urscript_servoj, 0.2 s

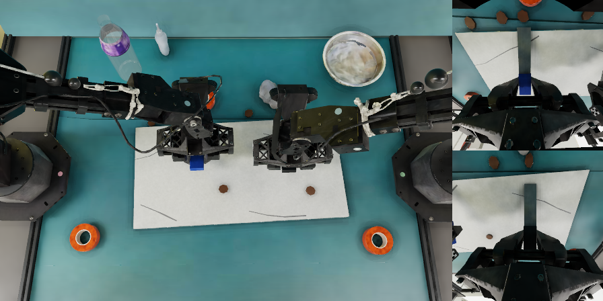R joints -4 10 26 1 57 84, 22 -122 66, 0 -4 -100, 2 -100 4, 25. L joints 9 18 15 -7 60 -79, 36 74 63, -11 2 -99, 4 -100 -3, 27. Camera -172 3 792, 29 1 -96, 0 -100 -1
servoj([-0.0622, 0.1666, 0.4571, 0.0194, 0.9937, 1.4621]) # right
rq_move(150) # right
servoj([0.1604, 0.3074, 0.2603, -0.1206, 1.0404, -1.3856]) # left
rq_move(143) # left

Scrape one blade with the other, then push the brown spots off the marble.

servoj([-0.1391, 0.1709, 0.4642, 0.0120, 0.9939, 1.3958]) # right
rq_move(255) # right
servoj([0.1806, 0.3125, 0.2501, -0.1150, 1.0498, -1.3688]) # left
rq_move(255) # left
